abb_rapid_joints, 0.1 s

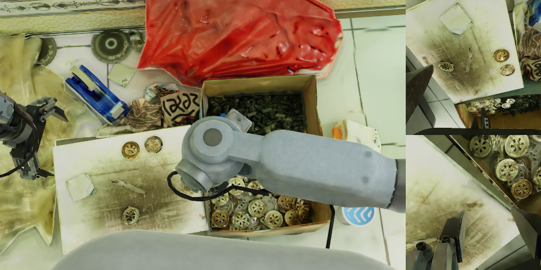R joints -19 67 -59 104 139 24 79, 254 34 157, -3 7 -100, -52 -85 -4, 49. L joints 78 -29 -30 -117 -163 -17 -82, 280 293 259, -2 -26 -96, 100 -9 0, 100. Camera 98 13 1178, 24 2 -97, 10 -100 0
T_ROB_R: MoveAbsJ [-18.9,67.4,-59.1,103.7,139.4,23.8,79.5], vmax, fine, tool0;
T_ROB_R: g_MoveTo 49.4;
T_ROB_L: MoveAbsJ [78.3,-29.1,-29.8,-116.7,-163.2,-17.1,-81.9], vmax, fine, tool0;
T_ROB_L: g_MoveTo 100.2;

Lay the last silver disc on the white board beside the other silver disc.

T_ROB_R: MoveAbsJ [-15.7,63.6,-60.1,103.6,143.0,20.1,77.7], vmax, fine, tool0;
T_ROB_R: g_MoveTo 50.3;
T_ROB_L: g_MoveTo 100.0;
